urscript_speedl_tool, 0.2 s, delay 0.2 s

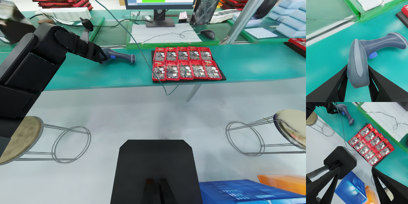R 163 -24 264, -31 93 21, 69 7 72, 79. L -259 267 417, 30 77 56, 89 -3 -45, 41. Base. Camera 305, 0 87 50, 100 0 0

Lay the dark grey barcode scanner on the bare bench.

speedl(in_tool([0.000, 0.000, 0.000, 0.00, 0.00, 0.00]), a=5) # right
rq_move(51) # right
speedl(in_tool([0.008, 0.064, -0.114, -0.28, -0.04, 0.02]), a=5) # left
rq_move(243) # left
set_base([0.000, 0.000, 0.00])
